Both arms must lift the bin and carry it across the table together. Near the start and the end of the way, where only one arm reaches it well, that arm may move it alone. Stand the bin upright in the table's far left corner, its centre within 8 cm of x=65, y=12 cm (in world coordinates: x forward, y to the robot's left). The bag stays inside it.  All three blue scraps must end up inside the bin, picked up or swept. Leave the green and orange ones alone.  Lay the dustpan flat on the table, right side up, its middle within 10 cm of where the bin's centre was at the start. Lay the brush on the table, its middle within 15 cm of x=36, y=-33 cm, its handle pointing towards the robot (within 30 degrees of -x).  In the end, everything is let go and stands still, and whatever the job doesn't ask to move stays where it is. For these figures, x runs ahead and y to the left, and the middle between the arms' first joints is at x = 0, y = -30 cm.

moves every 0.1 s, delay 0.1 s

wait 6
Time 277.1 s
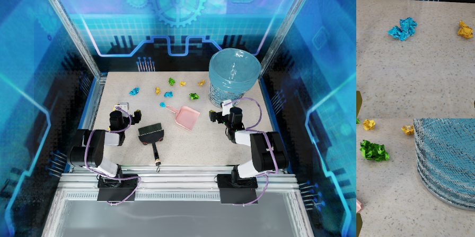C560 R560718390481546587597499522093 L428720389508540591600493494093

R505486499499503501465 L499500507498503501495
R511472499498506501465 L497499513496506502495
R509470500499505501482 L498498513496506502494
R513457505500508502500 L498495518496508503494
R517455505498510502500 L500497518495510504494
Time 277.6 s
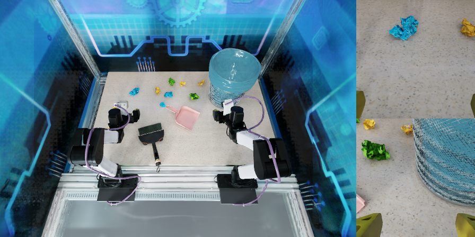C560 R560715388481549585598500521058 L426721391509543590600494493087

R521451502496512502500 L499499521493511504494
R518459501498510502500 L500499516494509503494
R518462499497510502500 L501500515494510503495
R519465496495511502500 L500502515493511503500
R522455497495512502500 L498500519492512504500
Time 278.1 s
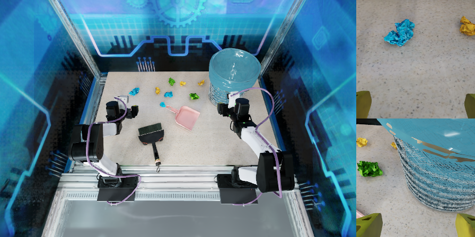C560 R565701389488551585599502512058 L426720398515550586599498484076

R518456499498510501500 L499499515494510503500
R519456497498511501500 L501499513494511503500
R519459494496511502500 L501502513492511503500
R522453494496512502500 L499502517491512503500
R519458495499511502500 L499499514494510502500
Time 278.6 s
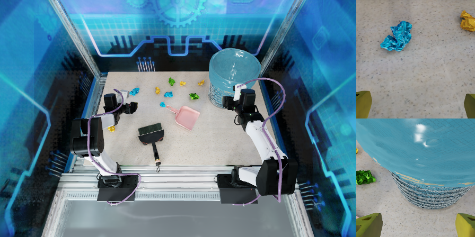C560 R570689389495555583600504503058 L425720404520556580597500475076

R519458495498511502500 L499501512493510502500
R520461494496512502500 L499503511492511502500
R524452496496513502500 L498502516491512503500
R520463498497511501500 L498500512493510502500
R522472501494512501500 L499501510493510502500
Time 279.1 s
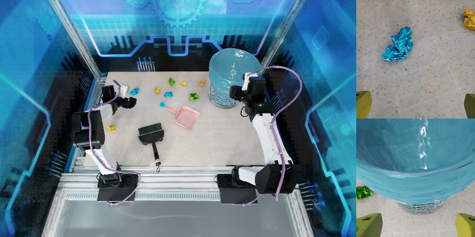C560 R576670390504556583599506491058 L423719412526563573594503465076

R524476503492513502500 L500503510492511502500
R529468508492515502500 L498503514491512502500
R524472504495513502500 L498502510492510501500
R525480508495514502500 L498502508492510501500
R528488514493515502500 L499503508490511501500
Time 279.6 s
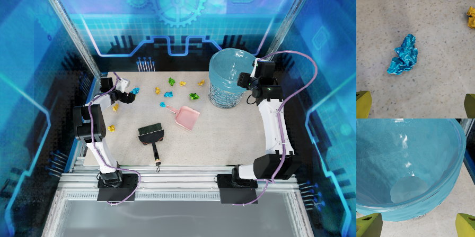C560 R583659394512560579598507480058 L422718419529568567590504457076

R533487524492517502500 L499503512490512501500
R527490516494513502500 L499503506492509500500
R524497515495512502500 L499505503491510500500
R523503516495512502500 L500506504490510500500
R525503524496513501500 L499504509490510501500
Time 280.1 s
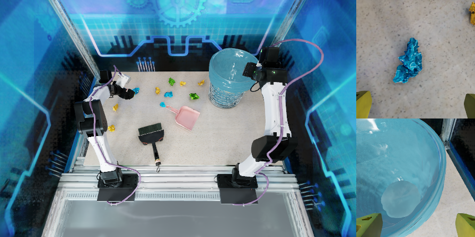C560 R592656403520567571594508466058 L420718425532575558585505447076

R524505523496512501500 L499504505491509500500
R520506516496510500500 L499505500491508499500
R518502511498509500500 L500506497491508499500
R515500508499508500500 L500506497491507498500
R514499508499507500500 L500505497492506498500
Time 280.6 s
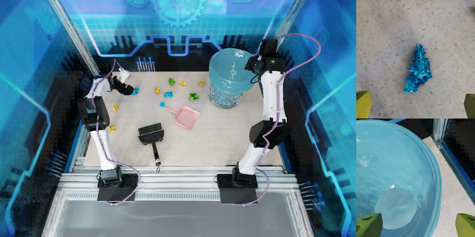C560 R597660413525571566590508457058 L419717431534579551580505440076

R513500507499506500500 L500505496493505498500
R513500506499506499500 L500505495494504497500
R513501504499506499500 L500505495494504497500
R512500505499506499500 L500505497494504497500
R512500505499506499500 L500504498495504497500
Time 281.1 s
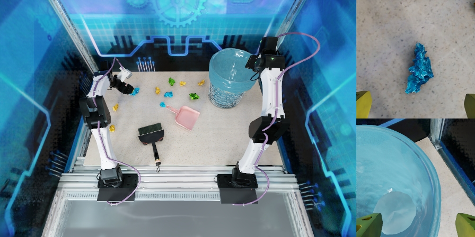C560 R599661416527572564589507455058 L419718432534581547578504437076

R511499503500505499500 L500504496495503497500
R510499500500505499500 L501504493495503497500
R509498499500504499500 L501504493496502496500
R509498499500504499500 L501504494497502496500
R509498499500504499500 L500504495497502496500
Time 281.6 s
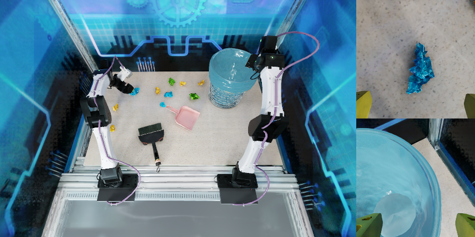C560 R600662418528572564588507453058 L419718433535582545576503435076

R508498499500504499500 L500504496497501497500
R507498499500504499500 L501503497498501498500
R504498499 L502500498
R502499499 L502498500
L501498501
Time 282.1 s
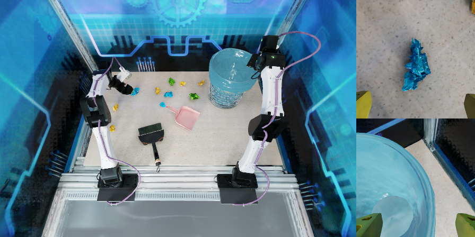C560 R602661417531572563587507450058 L419719431538583542576499435076

L501498501
hold
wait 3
R503510503 L502512505500506500495
R507520506 L505525509500511500495
R509529510 L508535511500513500494
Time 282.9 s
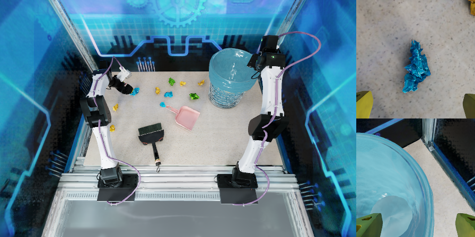C560 R603663417531572562586506449058 L419719433539582542574500433073

R508524511 L510540505498511500494
R505511514506498500500 L510534502498509500495
R503504514507497500500 L510523503499508499500
R501501512507497500500 L508513505501506499500
R499502511506496500500 L509511504501505499500
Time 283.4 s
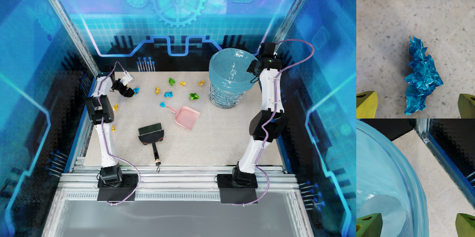C560 R606674419532575558585504447058 L420732435542583537567498426066

R498502509505496500500 L510512501500503499500
R497501509504496500500 L510513502
R497500508504496500500 L511513503
R498502508504496500500 L511515504
R498504508503496500500 L511516504
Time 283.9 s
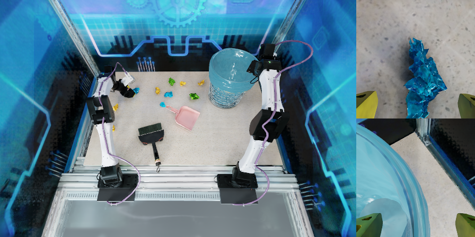C560 R607675421532574559585506447058 L421735436544582536565499424066

R498505507503496500500 L511515504
R497503506503496500500 L509512503
R496504506502496500500 L509509502
R496501505502496500500 L508507502
R496500505502496500500 L508507501
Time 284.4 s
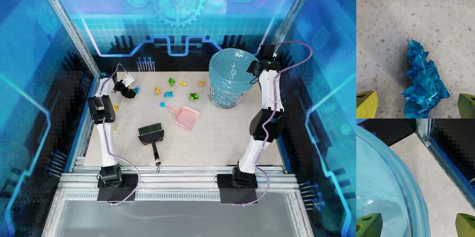C560 R608676421532573560584506447058 L421737437544582536565499424066

R496500505502496500500 L508507501
R497501504502497500500 L508507501
R497501503 L507507500
R498498501 L505507499
R499495501 L502507498
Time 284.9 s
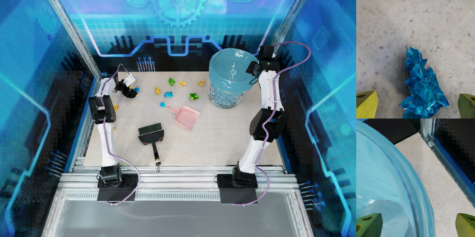C560 R607678423531573561586506449058 L423737438544582537564500423066

R499495500 L500505498
R499496499 L499502498
R499497498
R500497498
R500497498 L499497501
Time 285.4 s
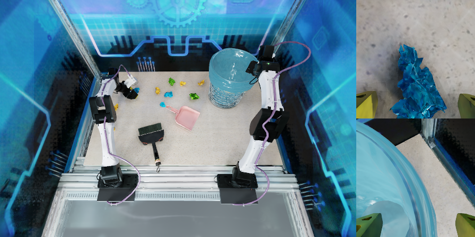C560 R607678423530572562586507450058 L424739437545582535564499423066

R499496499 L499497501
R499496499 L499497501
R500497499 L499497501
R500497499 L499497501
R500497499 L499497501
R500497499 L499497501
R500497499501500500460 L499497501500500500495
R500497499501500500460 L499497501500500500495
R500497499500500500462 L500497501500500501494
R500499499500500500481 L500500499499500500494
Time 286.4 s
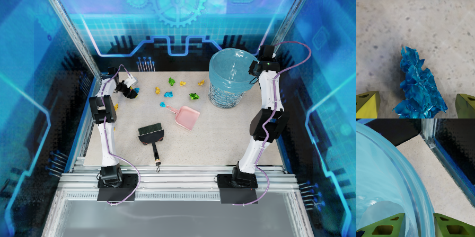C560 R607677423530572562586507450014 L424739438545582536564499423061

R501501500500500500493 L500502497499500500494
R501501500500500500493 L499502498499500500494
R500501500500500500493 L500502498499500500494
L500502497499500500494
L500502498499500500494
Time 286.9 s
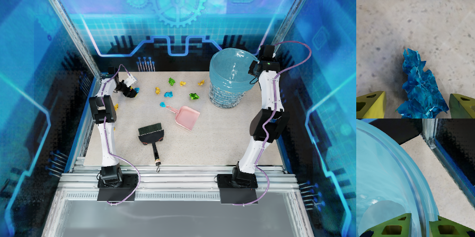C560 R607677423530572562587507450008 L424738438545582536564500423051

L500502498499500500494
L500502498499500500494
L500501499499500500494
L500501499500500500494
L500501500500500500494
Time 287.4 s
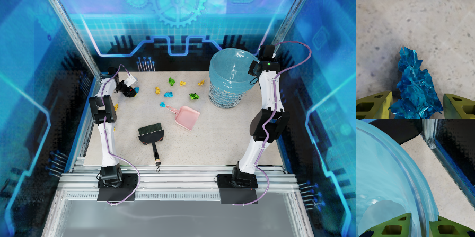C560 R607677423530572563587507450008 L424738438545582536564499423040

L500501500500500500494
L500501499499500500494
L500501499500500500494
L500501500500500500494
L500501500500500500494
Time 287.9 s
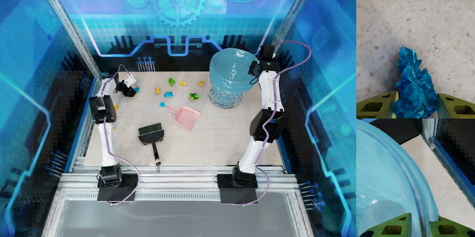C560 R607677423530572563587507450008 L424738438545582536564499423029

L500501499499500500494
L500501499500500500495
L500501500500500500495
L500501500500500500507
hold
hold
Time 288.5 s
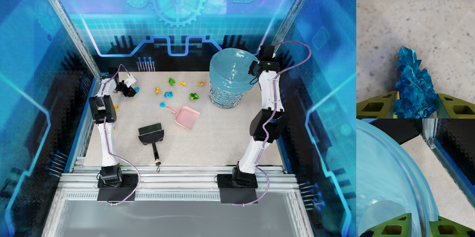C560 R607677423530572563587507450008 L424738438545582536564499423029

hold
R499495495501499500493 L500486498503500501500
R498490490502498500493 L500471496506500501500
R498489491 L500470496506500501500
R496483487502496500493 L502456496508500502500
R495477485504494499493 L504443497511500502500
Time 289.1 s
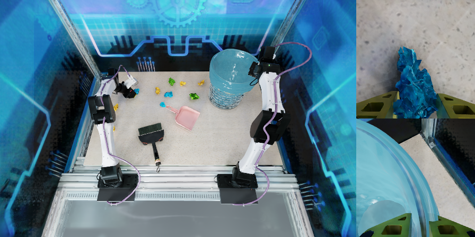C560 R607677421530572563587507451008 L424738435545582535564498423029

R493470480505493499493 L506430496514500502500
R493469484506493498493 L505432504515500502500
R485458478509491496493 L514427498516501500500
R477448471512488495493 L525427486514501499500
R470443469514487493493 L531431477511501497500
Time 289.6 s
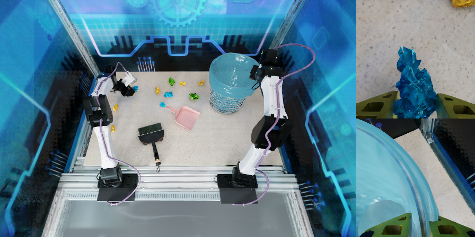C560 R605674412529572563590503456008 L426725429545581538564501423029

R468441474515487492493 L531429482512502497500
R465444480516488492493 L528432486513501497500
R474455490514491494493 L518448492511500497500
R476461490513493493493 L518453488509500497500
R477461489513494492493 L520452487509500497500
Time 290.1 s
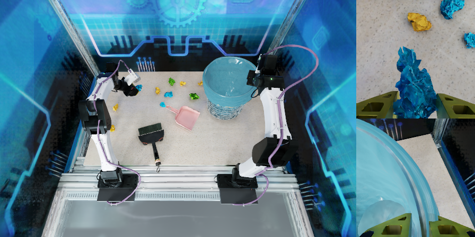C560 R595664400525567570595497469008 L436710419548578540562502422029

R473458485514494490493 L524447481509501496500
R478455490515495492493 L522448486510501497500
R478453489516495492493 L521446484510501497500
R479455487516496491493 L521449481508500496500
R475458483515496489493 L524450475507500496500
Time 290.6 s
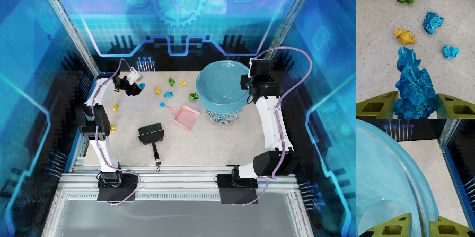C560 R584660393524562574597486480008 L443699413551575542562502421029

R480459489515496492493 L520456479507500496500
R481458488516497493493 L521454478507500496500
R481458486515498492493 L520454477506500496500
R478458482515498490493 L523452473506500496500
R481460486515498493493 L519457477506500497500
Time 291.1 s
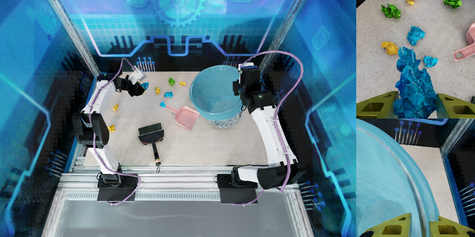C560 R573656385524556579596474489008 L451689405554573543561502421029

R485463485514499494493 L519456476506500497500
R487465484513500494493 L519457476505500497500
R485465482513500492493 L523455473505500497500
R488468485512501495493 L518458478506499497500
R492470486512502496493 L518455478508498497500
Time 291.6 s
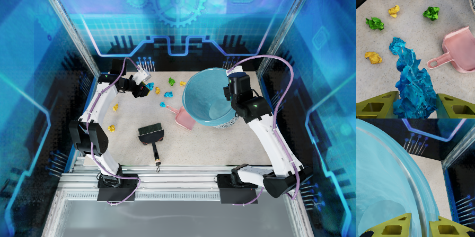C560 R564651379522550584594465496008 L459681397557571541559499419029

R496471488511503496493 L518453478508497497500
R496471486511503496493 L523452475508498498500
R497472489510503498493 L517458480508497498500
R500473491510504499493 L517456482509497498500
R503474493510505499493 L518454483510496498500
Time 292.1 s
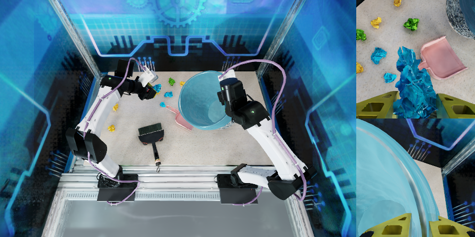C560 R557649374520545587591458501008 L470673387561569539556497418028

R503474493510505500493 L524450480510496497500
R504475494510504501493 L518452484511496497500
R506476496509505502493 L517452485511495497500
R508476497509505502493 L519454484510494497500
R508477498508505502493 L526453481510495496500
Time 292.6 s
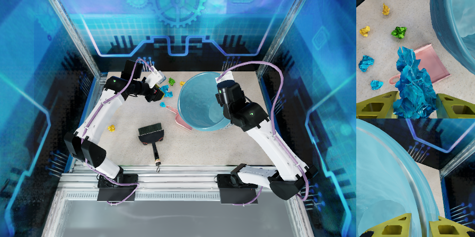C560 R555648372521543588589455501008 L481666379562568539556496417028

R507477498508505502493 L519456485510495496500
R506477498508505502493 L517456488511494495500
R506478499508504503493 L519456488511494495500
R505479499507503504493 L527454485511494494500
R503481500507502504493 L522456489511495494500
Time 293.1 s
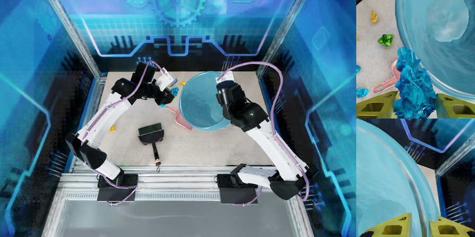C560 R556647371524541588589454498008 L493661371563567538554496416028

R501484501506501504493 L521460492510494494500
R500491502504501503493 L523465494509493495500
R498496503 L530466493509493495500
R497499503 L525470495508494495500
R497499503 L525477500507493495500
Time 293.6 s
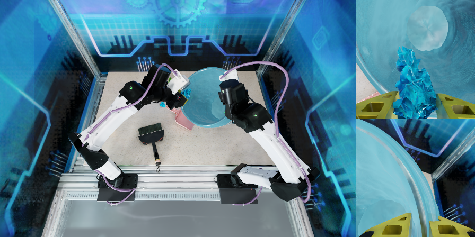C560 R558642371525537589590456494008 L507654363566564539552498415028

R497500502 L527482503507493496500
R497501502 L535483503507493496500
R498502502 L528481503507494495500
R498502501 L522488511507494495500
R498502501 L518494519507493496500
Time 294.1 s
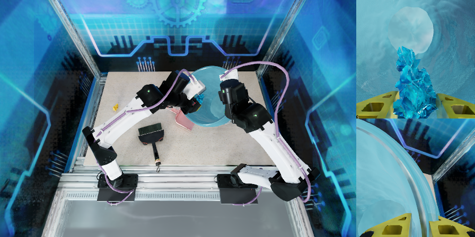C560 R557642371524536590590457493008 L519657359565567537552497415028

R498502501 L523501524507493496500
R498502501 L521497523507494496500
R498502501 L523497522508495495500
R498502501 L524496522508496494500
R499502501 L527498525509496494500
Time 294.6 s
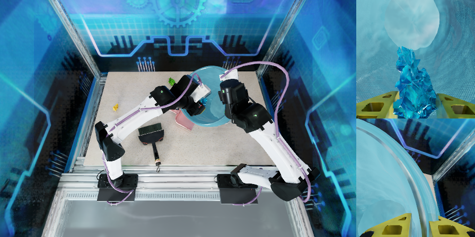C560 R557642371524536590590457493008 L525670363559573536554497416028

L523495523509496494500
L525496524509496494500
L527495525509496493500
L531499528509496492500
L527494525509496492500
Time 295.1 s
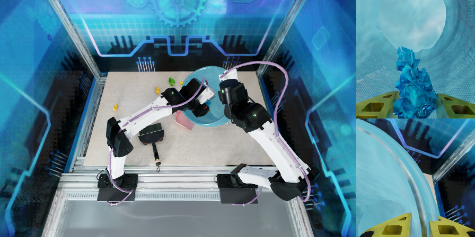C560 R557642371524537590590457493008 L532682368556576534555497416028

L527495525510497492500
L530493526510497491500
L534497529511497491500
L530492526510497492500
L529495526510497492500
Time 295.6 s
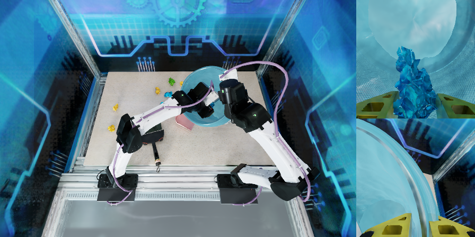C560 R557642371524537590590457493008 L539694373554577533555497416028

L530494527510497492500
L532494528511497491500
L530494526510497492500
L526492524510497492500
L524486522510497492500
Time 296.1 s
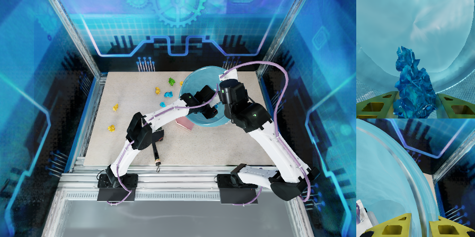C560 R557642371524537590590457493008 L546705378554578532555497416028

L522482521510497492500
L521480520510497492500
L518480518510497492500
L516481517510497493500
L516482517510497493500
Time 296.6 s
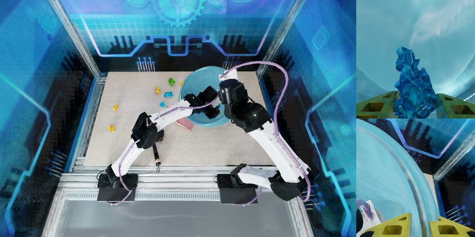C560 R557642371524537590590457494008 L550709381554577533555497416028

L517482518510497493500
L517482518510497493500
L516479516510497493500
L514478515509497493500
L512479514509497494500
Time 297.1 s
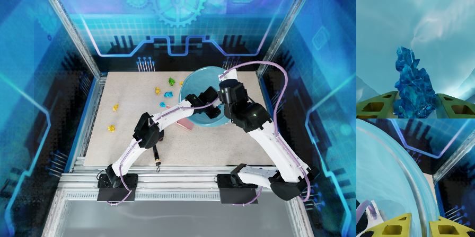C560 R557642371524537590590457494008 L551710382555577533555497416028

L512479514509497494500
L511480513509497494500
L510480513509497494500
L509482511508497495500
L507485509506498496500
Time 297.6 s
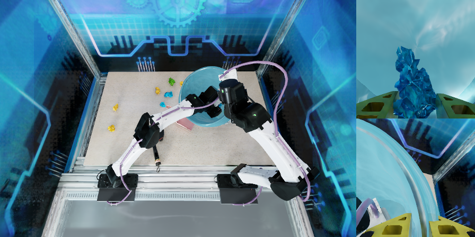C560 R557642371524537590590457494008 L553708384556574536556499417028

L505489505504498497500
L502494502
hold
hold
hold
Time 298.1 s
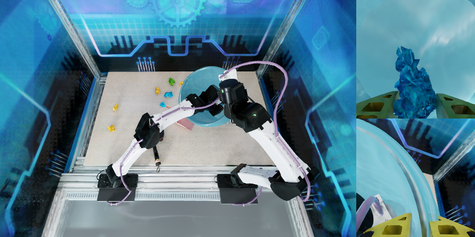C560 R557642371524537590590457494008 L555705386558571541557501418028

hold
L499501499499500500540
L499501499499501500540
L499501499499501500530
L499501499499501500508
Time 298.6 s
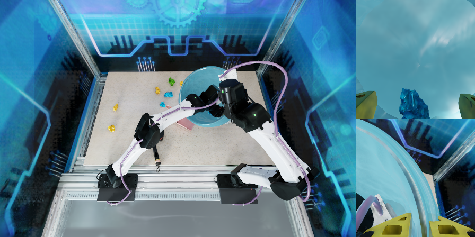C560 R557642371524537590590457494008 L555705386558571541558501418069

hold
hold
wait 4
L492489493
L484477487
L473455480501500499500
